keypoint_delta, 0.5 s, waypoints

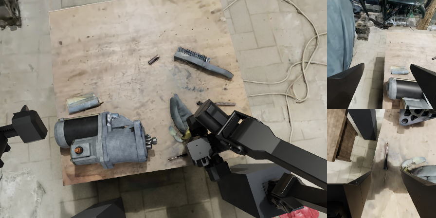R 101 726 43, -41 90 -16, -36 1 93, 57. L -340 506 106, -21 65 73, 97 2 26, 86. Camera 774, 1 97 23, 100 -1 0

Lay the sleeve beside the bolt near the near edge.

R509483504500500496497499505 L500500500500500500500500500
